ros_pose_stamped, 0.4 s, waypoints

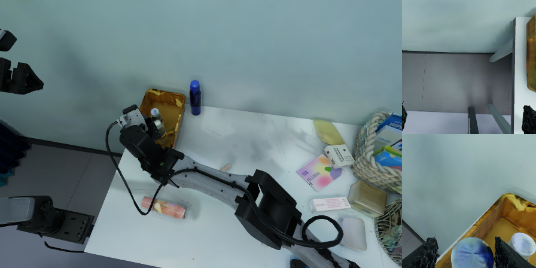R 322 219 145, 76 58 -28, 62 -78 9, 48. L 275 446 322, 49 1 -87, 2 -100 1, 94. Camera -5 -52 710, 49 9 -87, 18 -98 0
right_pose: {position: {x: 0.3218, y: 0.2193, z: 0.1447}, orientation: {x: -0.747, y: -0.291, z: -0.575, w: 0.164}}
right_gripper: {position: 0.0481}
left_pose: {position: {x: 0.2750, y: 0.4463, z: 0.3225}, orientation: {x: 0.967, y: 0.013, z: 0.255, w: 0.001}}
left_gripper: {position: 0.0940}

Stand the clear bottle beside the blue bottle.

right_pose: {position: {x: 0.3285, y: 0.2178, z: 0.1414}, orientation: {x: -0.746, y: -0.305, z: -0.569, w: 0.164}}
right_gripper: {position: 0.0468}
left_pose: {position: {x: 0.2750, y: 0.4463, z: 0.3226}, orientation: {x: 0.967, y: 0.013, z: 0.255, w: 0.001}}
